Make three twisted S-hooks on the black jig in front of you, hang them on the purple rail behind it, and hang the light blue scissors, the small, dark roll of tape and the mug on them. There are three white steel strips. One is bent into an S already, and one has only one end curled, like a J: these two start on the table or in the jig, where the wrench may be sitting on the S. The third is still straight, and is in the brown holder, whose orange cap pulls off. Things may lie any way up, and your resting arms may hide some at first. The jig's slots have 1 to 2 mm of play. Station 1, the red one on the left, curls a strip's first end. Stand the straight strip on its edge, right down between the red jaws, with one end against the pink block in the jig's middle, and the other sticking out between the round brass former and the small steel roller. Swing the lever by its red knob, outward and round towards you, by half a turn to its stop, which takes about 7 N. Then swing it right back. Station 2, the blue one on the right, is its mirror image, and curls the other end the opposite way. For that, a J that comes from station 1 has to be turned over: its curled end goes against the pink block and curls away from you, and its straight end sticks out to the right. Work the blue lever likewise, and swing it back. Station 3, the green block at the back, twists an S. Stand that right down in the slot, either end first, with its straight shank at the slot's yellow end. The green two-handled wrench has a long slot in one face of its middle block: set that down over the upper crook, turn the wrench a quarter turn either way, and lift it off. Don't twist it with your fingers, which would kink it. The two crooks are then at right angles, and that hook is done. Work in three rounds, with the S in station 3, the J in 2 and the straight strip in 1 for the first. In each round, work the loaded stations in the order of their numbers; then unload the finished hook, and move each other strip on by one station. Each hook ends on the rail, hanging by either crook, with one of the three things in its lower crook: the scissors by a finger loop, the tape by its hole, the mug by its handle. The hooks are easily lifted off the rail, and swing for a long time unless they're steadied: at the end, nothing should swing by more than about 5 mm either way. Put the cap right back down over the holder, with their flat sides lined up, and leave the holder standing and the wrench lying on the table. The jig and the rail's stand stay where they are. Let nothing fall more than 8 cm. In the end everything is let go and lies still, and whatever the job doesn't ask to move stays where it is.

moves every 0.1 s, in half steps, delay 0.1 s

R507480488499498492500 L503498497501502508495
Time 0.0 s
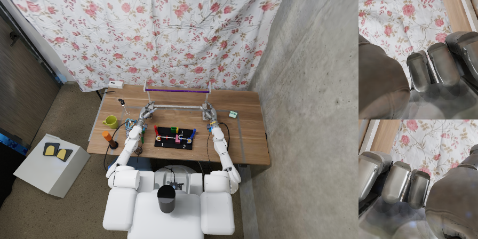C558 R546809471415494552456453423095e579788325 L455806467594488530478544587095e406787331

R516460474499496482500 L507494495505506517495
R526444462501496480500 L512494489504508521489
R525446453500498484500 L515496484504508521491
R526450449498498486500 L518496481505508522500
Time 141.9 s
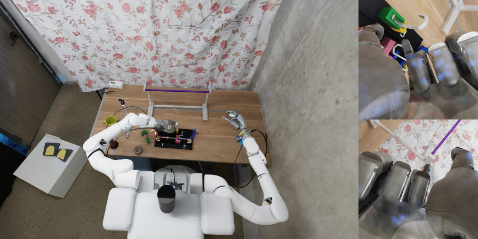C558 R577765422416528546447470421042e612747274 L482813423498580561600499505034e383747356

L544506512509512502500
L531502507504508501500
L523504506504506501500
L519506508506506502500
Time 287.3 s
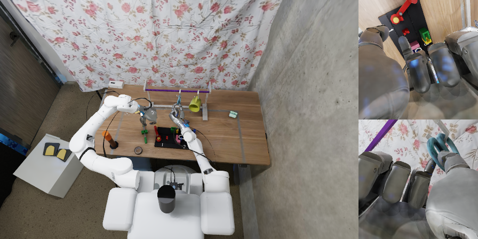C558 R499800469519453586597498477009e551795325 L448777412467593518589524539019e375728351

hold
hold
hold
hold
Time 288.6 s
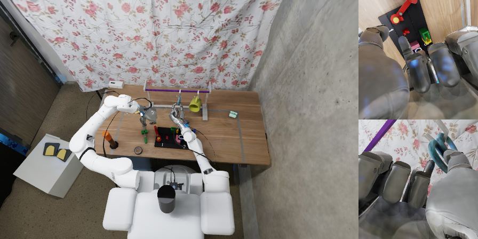C558 R499800469519453586597498477024e551795325 L448777412467593518589524539019e375728351

hold
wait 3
R493512477
R489526453
R490532446501498493500
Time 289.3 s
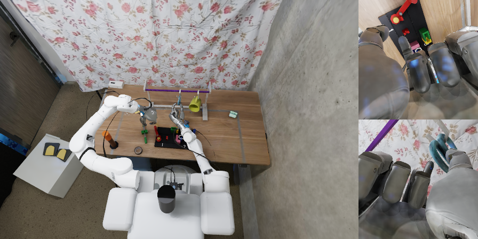C558 R499800467520452586597498477028e551796323 L448777412467593518589524539019e375728351

R494528454504498483500
R505510468509500473500
R512502476512500466500
R519494479513500464500
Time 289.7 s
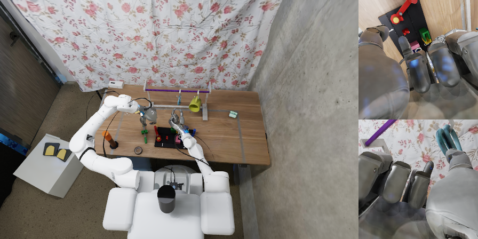C558 R498804459511446583596484477028e555797317 L448777412467593518589524539019e375728351

R522492479513500464500
R524490476513498464500
R529490474512498463500
R536486475512500463500
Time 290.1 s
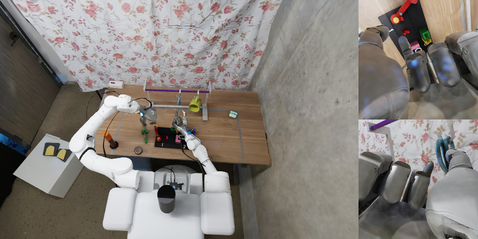C558 R503802456495437577589461475028e564796314 L448777412467593518589524539019e375728351

R540482476513500464500
R544480474513500464500 L506506499495494496500
R547480474513500464500 L513510500492488491500
R550476473513500464500 L531526500487480484500
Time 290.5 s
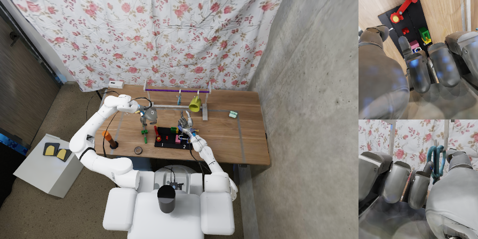C558 R511798451477433571576442470028e574794310 L449777412469594515588523541019e375729351

R553476473515500463500 L547540499485474480500
R550476473512500466500 L554548497488476480500
R544480477510500472500 L556550494491478482500
R538482482509500476500 L549544493493482487500e501538486
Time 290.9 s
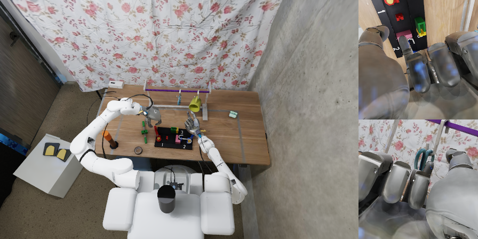C558 R521794446460435564559428464028e585788306 L459784413480598504583515554019e374733349

R538484482508500478500 L550544492493482487500e503542487
R539482480507500475500 L558546492495480483500
R539482480507500475500 L556550491495482483500
R542480480509500476500e530474475 L556550491494482485500
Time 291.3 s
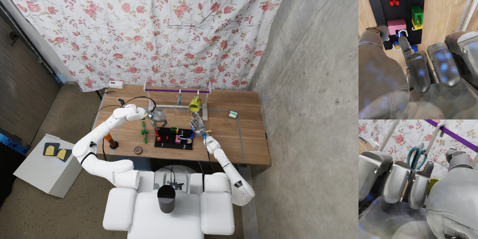C558 R528790442448439560546421460028e593783302 L469792413491600499575508565019e375739346

R543480481510500475500e530472475 L558552492494480485500
R543482481509500476500 L558550488497482485500
R542478480510500475500 L556550488497480485500
R543478478510500472500 L557552490497478485500
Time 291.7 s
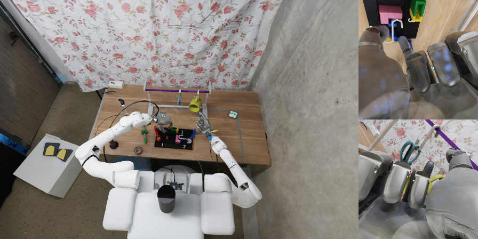C558 R537786439437445556532417454028e600776298 L480801414502600497565501576019e376746344

R541480481509500476500 L551548487496480486500e517556483
R542480480509500476500 L554550484496480486500e521560481
R546478478510500472500 L556552491497476485500
R538480482509500476500 L547544486496482486500
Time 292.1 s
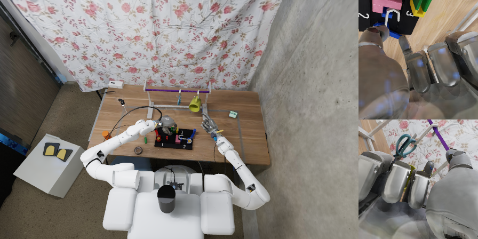C558 R545782435428454552516416448028e606768295 L490810415512599498552496585019e379756341

R541480481510500475500 L547546484496478486500
R546478478512500469500 L549550493498470486500
R535484485508502478500 L541540484496482489500
R537484483508500478500 L541542481494482488500
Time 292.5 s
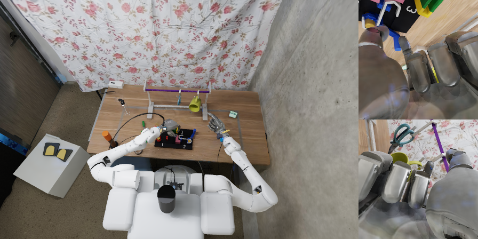C558 R553777432420465549500419442028e611759290 L498818414521598500536492593019e385767337

R544480477511500468500 L538546500500470487500
R554474477513500462500 L542558490496466486500
R552476477512500463500 L542558483494466488500
R548476479513500464500 L530544488498472490500
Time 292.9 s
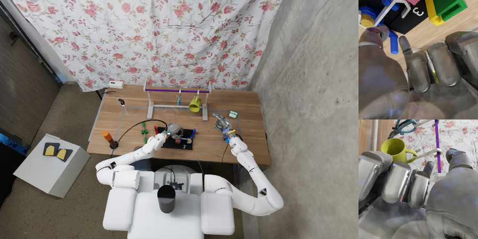C558 R561773428413481546482426435028e613752285 L505827415528596506514490598019e393778333

R546476481515500463500 L525534484496480492500
R542480483513500464500 L512520492497490497500
R535482485512502469500 L507508495
R522490489508502478500
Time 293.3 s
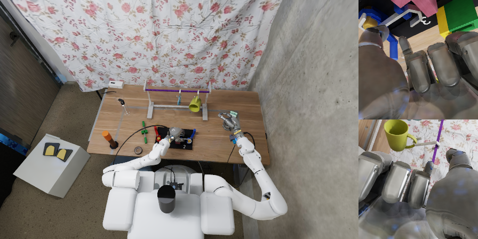C558 R570769425410499544465440428028e614748280 L509832413531595508502491600019e401785329

R518490491506500479500
R518490491508500478500
R516490493508500481500
R509494495504500488500
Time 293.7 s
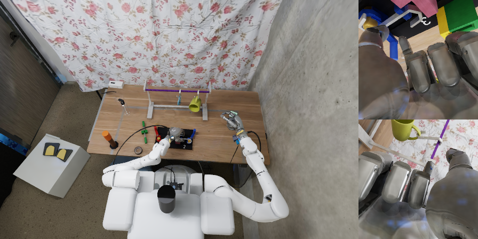C558 R574767423411511545456450425028e613746277 L509832413531595508502491600019e401785329

R509494495507500485500
R511494493509500476500
R511494493509500476500
R509494495508500481500
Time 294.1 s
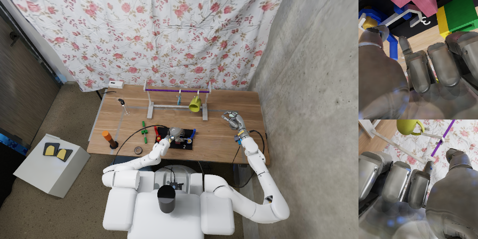C558 R575766422413521545450461423028e613745276 L509832414531595508502491600019e401785329

R508496496508500481500
R505496497504500488500
R503498497
hold
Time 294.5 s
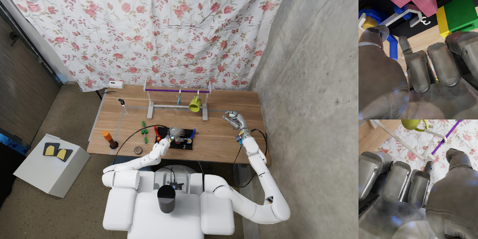C558 R577765422416529546447470421028e613744275 L509832414531595508502491600019e401785329

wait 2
L504512501
L509524502
L510530500
L508526499
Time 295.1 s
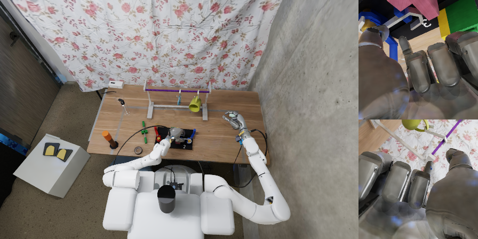C558 R577765422416529546446470421028e613744275 L510835414531595508502491600019e402785329

L506522499
L504514498
L505512497498498499500
L507512498
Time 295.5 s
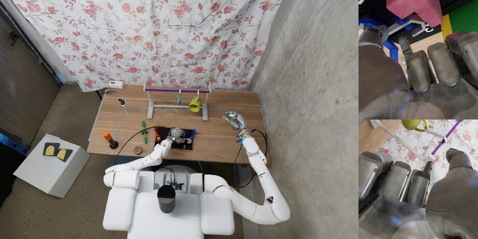C558 R577765422416529546446470421028e613744275 L510838415531595508502491600019e404786329

L507516498
L505518497
L505514497
L504508495500502500479
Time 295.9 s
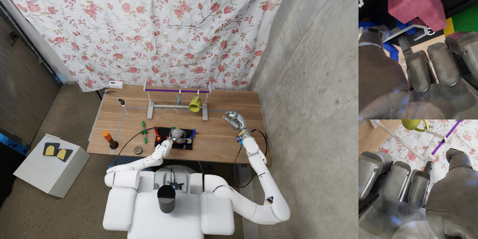C558 R577765422416529546446470421028e613744275 L511841415531595508501491600019e405787329

L503502497501500498479
hold
hold
hold
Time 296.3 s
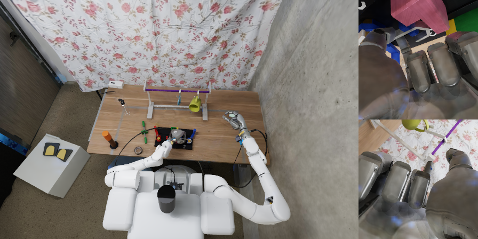C558 R577765422416529546446470421028e613744275 L512841415531595508501491600003e405787328

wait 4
L500474500
L501448498
L503444503508510506500
L501458506517518514500
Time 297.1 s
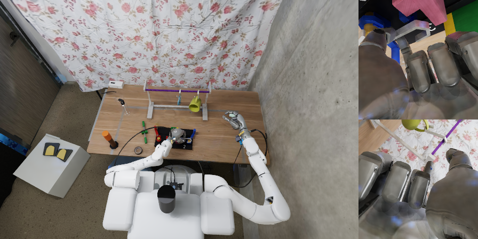C558 R577765422416529546446470421028e613744275 L512836414531595508502491600003e404787329

L495468509523520519500
L495474509525522520500
L494476511525524520500
L492476514525524520500
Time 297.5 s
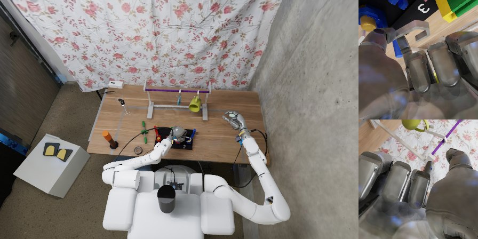C558 R577765422416529546446470421028e613744275 L511831415521596519518477596003e400782334

L489474517525524520500
L488474518526524521500
L485474521526522521500
L486474520525522520500
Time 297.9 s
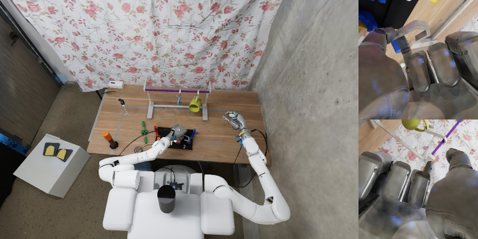C558 R577765422416529546446470421028e613744275 L509827417511594533538465586003e395777338

L484474520525524520500
L484472523526524521500
L483472525526522521500
L486472524526522521500
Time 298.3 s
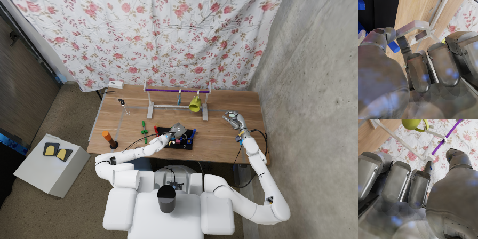C558 R577765422416529546446470421028e613744275 L506823420504588547557459571003e390770342

L484474523526524521500
L483474525525524520500
L480476528525522520500
L480476528528522520500
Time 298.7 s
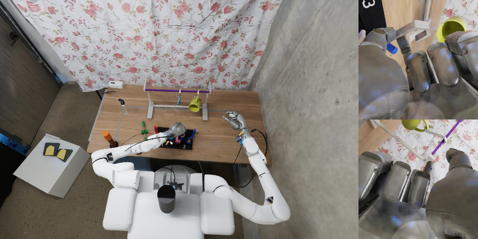C558 R577765422416529546446470421028e613744275 L504819423502579561574458552003e387764345

L481480526528522520500
L480484525525522520500
L481484523524522522500
L483482525526522521500
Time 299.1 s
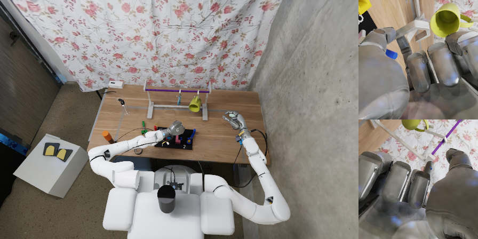C558 R577765422416529546446470421028e613744275 L501816427503567574587461532003e384759347

L484484523525522520500
L485490521525522520500
L486490520525522520500
L486492517525522520500
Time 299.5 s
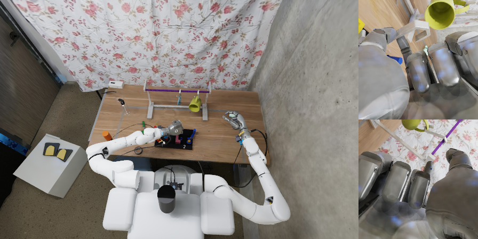C558 R577765422416529546446470421028e613744275 L498814430507553584595471510003e383755349

L489496517525522520500
L490500515525520520500
L491502511525520520500
L494504508523522519500
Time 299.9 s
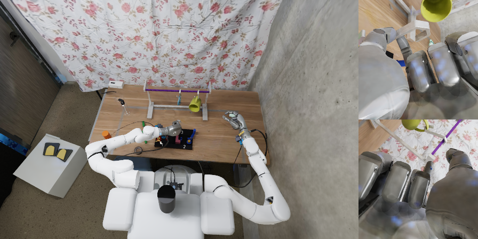C558 R577765422416529546446470421028e613744275 L496814432514539591598485491003e382752351

L495510506514512511500
L497512507505504504500
L502512504
L502514501
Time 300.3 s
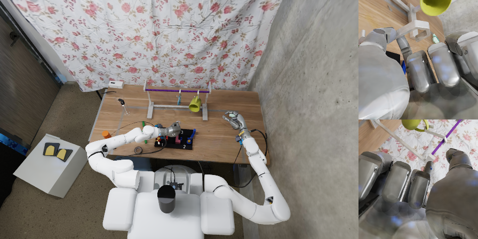C558 R577765422416529546446470421028e613744275 L495817433519532593598493482003e383752351

L501514498
L501514498502502501500
L500510500
L502504501
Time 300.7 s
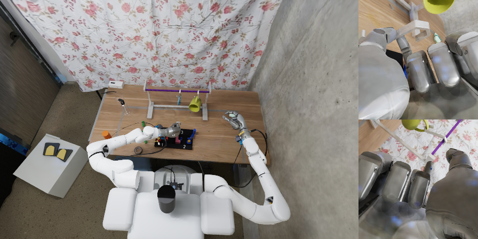C558 R577765422416529546446470421028e613744275 L495819433520532593598494481003e383753351

hold
hold
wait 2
L500508500
L500518500501502498500
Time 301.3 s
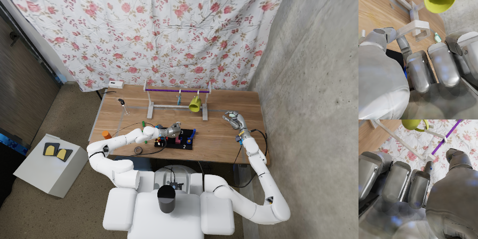C558 R577765422416529546446470421028e613744275 L496820433520532593598494481003e384754351

L498528499
L497532497
L500528497
L501524498
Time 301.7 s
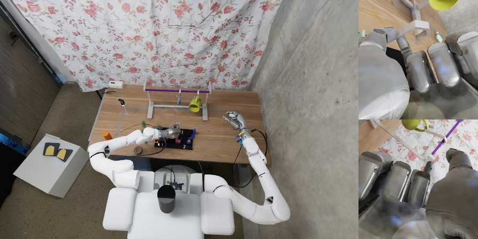C558 R577765422416529546446470421028e613744275 L495824434521531593598494480003e385756351

L501520498
L500512497
L500510497
L500512500
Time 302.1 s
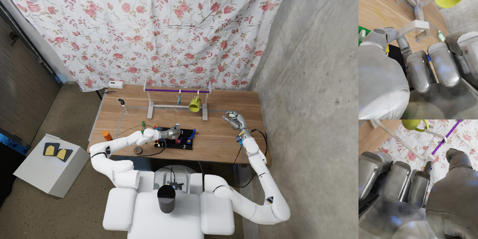C558 R577765422416529546446470421028e613744275 L495828433521531593598494480003e386757351

L500518500
L501516498
L500508497
hold
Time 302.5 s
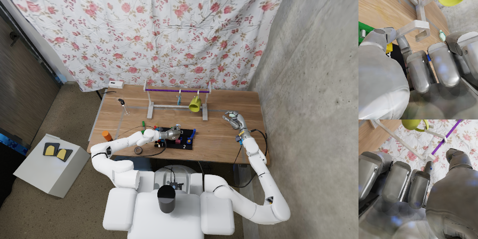C558 R577765422416529546446470421028e613744275 L496830433521531593598494480003e387758351

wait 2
L500502500500500500524
L500502500500500500524
L498502499500500500513
hold
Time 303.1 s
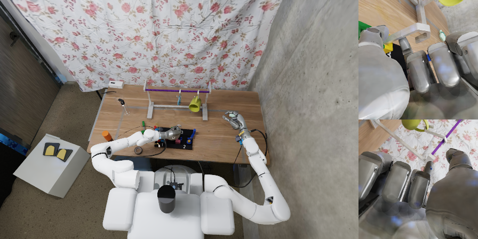C558 R577765422416529546446470421028e613744275 L496830433521531593598493480020e386758351

hold
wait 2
L497494482
L492488462
L489486453
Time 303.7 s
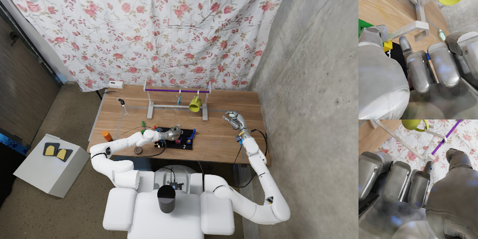C558 R577765422416529546446470421028e613744275 L495829431521531593598493480021e385758350

L488488452
L485480465492498501500
L483476476483494502500
L468460489476492501505
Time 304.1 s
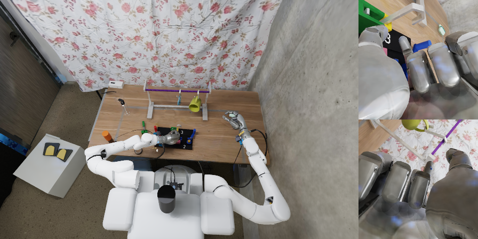C558 R577765422416529546446470421028e613744275 L492827422520536591598493482021e380754346

L453452491470490502505
L436456497472490503506
L432464499473490501505
L443476503480492502500
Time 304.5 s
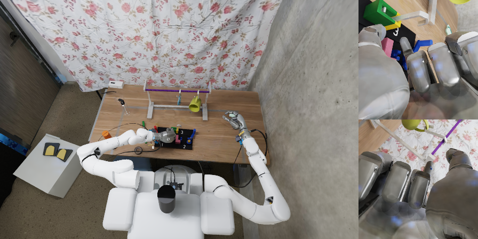C558 R577765422416529546446470421028e613744275 L483821418514557581599490490028e375745344

L443484503482492503500
L434490498478492502500
L431492506480492502500
L428496509480492502507
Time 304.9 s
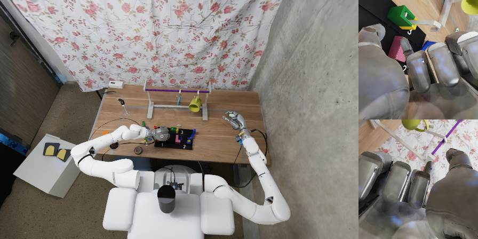C558 R577765422416529546446470421028e613744275 L471820416509570571599490497029e372738341

L427502505478492502507
L425504507479490504500
L427508508479490504505
L428514506476490501505
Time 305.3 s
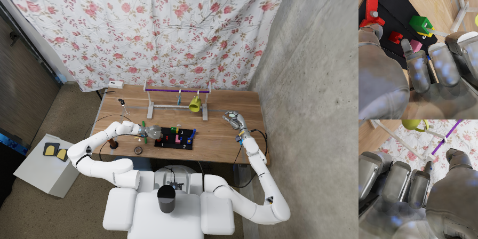C558 R577765422416529546446470421028e613744275 L457821415505581559600491504036e371734340

L433514507478490502500
L437522508478490502500
L440528508474492500500
L450528508477492500500e515524523
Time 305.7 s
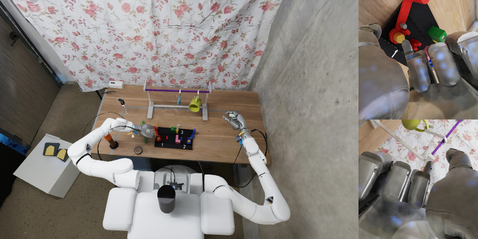C558 R577765422416529546446470421028e613744275 L444826415501590543599494511039e371735342

L461528510480492502500e518526525
L475528506482492501500
L479528504483494502500
L482524503486496502500
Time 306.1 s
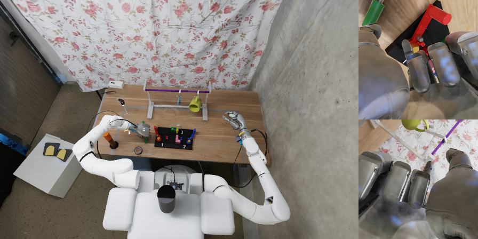C558 R577765422416529546446470421028e613744275 L436832415498595530599497517039e375739347

L488514506490496500500
L493512505493496499500
L496512505494498501500
L497512503493498499500
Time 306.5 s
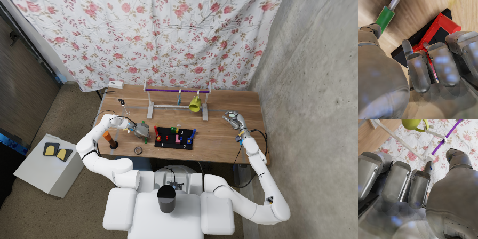C558 R577765422416529546446470421028e613744275 L434836415497597523598498520039e377741350

L496510505493498499500
L496512505494498501500
L499508504494498501500
L500504503
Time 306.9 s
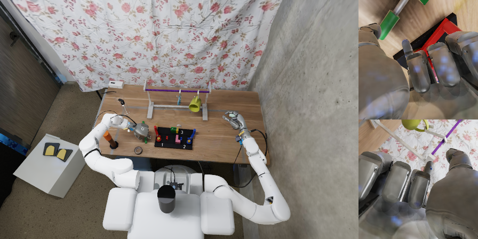C558 R577765422416529546446470421028e613744275 L433838415497598518598500521039e379742353

L501498506
L502498504
L502498504
L502498501
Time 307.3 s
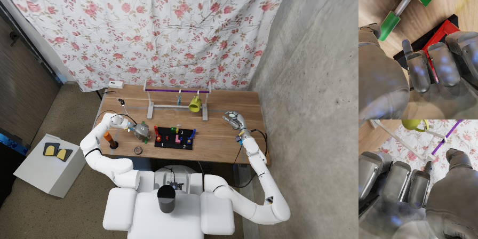C558 R577765422416529546446470421028e613744275 L433839416497599517598500521039e380743354

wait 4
L499512504
L498526506
L501532506
L502530501
L500524500
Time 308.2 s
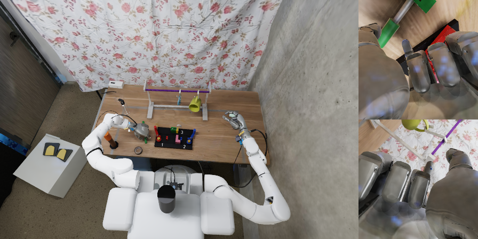C558 R577765422416529546446470421028e613744275 L432842417496598517598500521039e382744355

L501514498
L501514498
L500516500
L500520500
